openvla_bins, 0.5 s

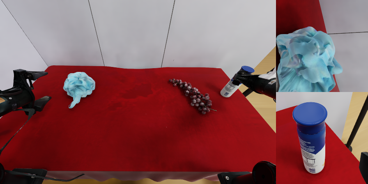R 448 -46 431, 38 -26 89, 90 34 -28, 99. L -362 -22 425, 12 -41 90, 21 -88 -43, 99. Camera 455, 1 -67 -74

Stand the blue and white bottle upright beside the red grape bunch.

123 128 115 125 127 130 254 128 128 128 128 128 128 255
